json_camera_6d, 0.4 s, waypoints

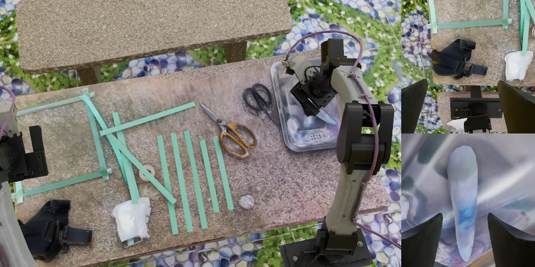R 331 -82 1331, -22 19 96, 68 -67 29, 56. L -377 75 947, -11 -7 99, 98 -17 10, 87. Camera 1212, 0 -40 -92
{"right": {"position": [0.331, -0.082, 1.331], "rotation": [-0.697, -0.717, -0.012, 0.684, -0.670, 0.289], "gripper": 0.056}, "left": {"position": [-0.377, 0.075, 0.947], "rotation": [-0.160, -0.983, -0.086, 0.981, -0.168, 0.096], "gripper": 0.087}}

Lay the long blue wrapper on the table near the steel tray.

{"right": {"position": [0.329, -0.080, 1.334], "rotation": [-0.696, -0.718, -0.016, 0.682, -0.668, 0.298], "gripper": 0.000}, "left": {"position": [-0.377, 0.075, 0.947], "rotation": [-0.160, -0.983, -0.086, 0.981, -0.168, 0.096], "gripper": 0.087}}
